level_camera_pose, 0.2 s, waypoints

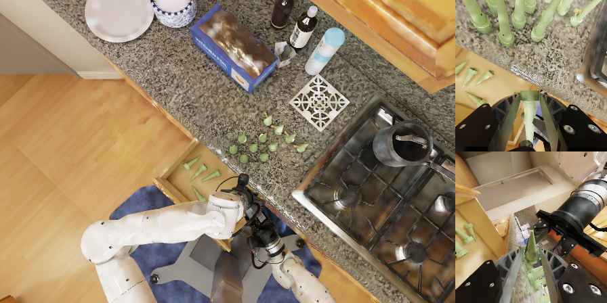R 75 906 -50, -53 -21 82, 43 -90 5, 31. L 76 905 -19, 32 93 15, 93 -28 -25, 30. Camera 952, 0 99 14, 100 0 0
R519726237447479582543410505031 L519726245532593515593472475030

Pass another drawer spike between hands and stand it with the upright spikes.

R518726238447478582543410504000 L519726245532593516593472475000
